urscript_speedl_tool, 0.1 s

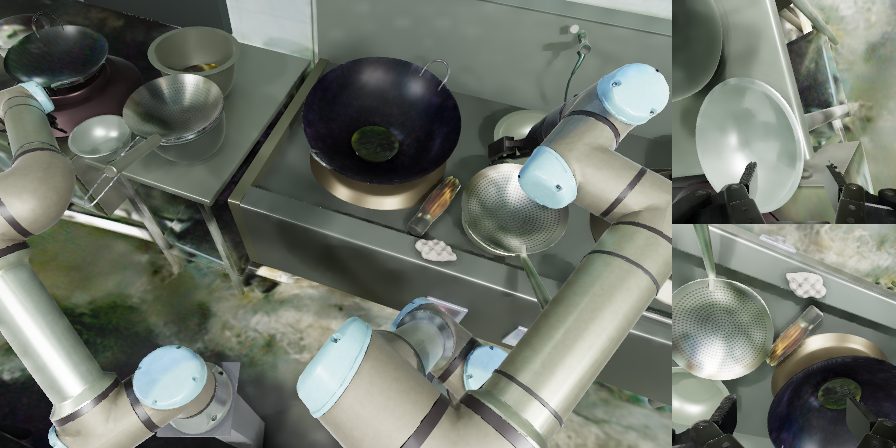R 373 578 555, -2 88 47, -100 -2 0, 88. L -815 838 863, 28 88 39, -53 48 -70, 58. Camera 988, 2 83 56, 100 -2 0

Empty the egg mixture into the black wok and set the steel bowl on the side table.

speedl(in_tool([0.000, 0.000, 0.000, 0.00, 0.00, 0.00]), a=5) # right
rq_move(0) # right
speedl(in_tool([0.002, -0.001, -0.007, 0.00, 0.00, 0.00]), a=5) # left
rq_move(80) # left
